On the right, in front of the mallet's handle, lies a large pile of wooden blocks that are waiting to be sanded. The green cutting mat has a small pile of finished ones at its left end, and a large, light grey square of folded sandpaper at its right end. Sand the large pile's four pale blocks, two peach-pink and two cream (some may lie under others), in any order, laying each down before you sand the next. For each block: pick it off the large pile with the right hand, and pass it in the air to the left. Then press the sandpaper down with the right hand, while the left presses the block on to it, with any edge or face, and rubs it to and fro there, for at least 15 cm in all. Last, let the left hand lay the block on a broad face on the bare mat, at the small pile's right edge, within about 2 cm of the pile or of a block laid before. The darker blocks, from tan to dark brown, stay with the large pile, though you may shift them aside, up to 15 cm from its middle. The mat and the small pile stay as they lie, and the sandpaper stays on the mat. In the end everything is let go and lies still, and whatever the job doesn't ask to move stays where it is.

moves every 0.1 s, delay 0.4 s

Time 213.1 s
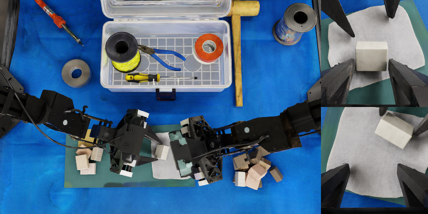C578 R510696260448584483472502596052 L498692264578560481476500403033

R504505502 L494506468501508502490
R504505502 L494506470501507502490
R504505502 L496506473501507502490
R504505502 L496506489501504502490
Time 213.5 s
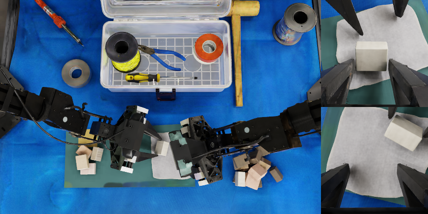C578 R510696260448584483472502596052 L498692263577560480475500403033

R503505502 L496506507501499502490
R503505502 L496506527501494502490
R503505502 L496506540501491502490
R503505502 L496506538501491503490
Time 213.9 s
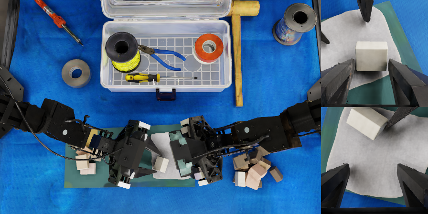C578 R510696260448584483473503596052 L497692254576560474467501405033

R503505502 L496505537501492503490
R503505502 L495505534501492503490
R503505502 L495505517501497502490
R503505502 L495506499501501502490
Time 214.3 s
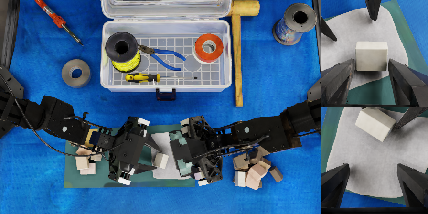C578 R510696260448584483473503596052 L498692259577560477472500404033

R503505502 L495505478501506502490
R503505502 L494506465501509502490
R503505502 L495506468501508502490
R503505502 L495505471501507502490
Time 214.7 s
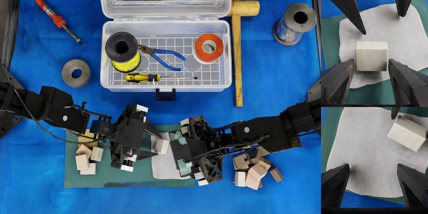C578 R510696260448584483473503596052 L498692266578560482477500403033

R503505502 L496506474501507502490
R503505502 L496504479501506502490
R503505502 L495502487501504502490
R502500501 L495494494501502503490
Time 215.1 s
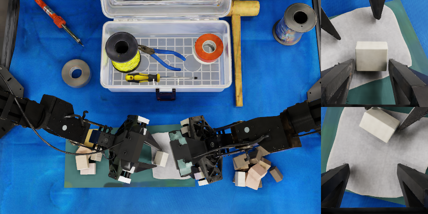C578 R510696260448584483473503596052 L497692257577560476470500404033

R501496501 L495486496501501503490
R505484499501502498500 L492478496500499507490
R509473497501504499500 L491473498499498510490
R516465492501506501500 L489476499499497513490
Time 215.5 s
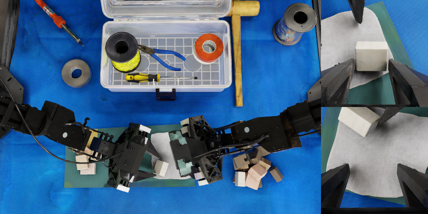C578 R511696260448584483473503596052 L497692253575561474467501406033

R524464486501506502500 L487483500500496514490
R526469484501505502500 L488488499500497513490
R529475484501504502492 L488490498500497512490
R533480485501505502492 L488491498500496512490
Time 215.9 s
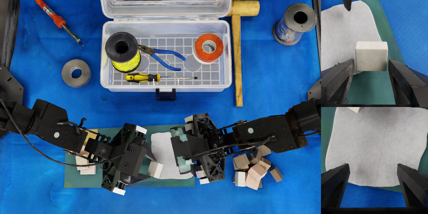C578 R514691262451586488481503598052 L493686252566571475469496405033

R536481484501505502495 L487491498501496512490
R524486487 L492492499501498507490
R524487488501502502500 L492492499501498507490
R529488488500504502500 L490492498501497510490
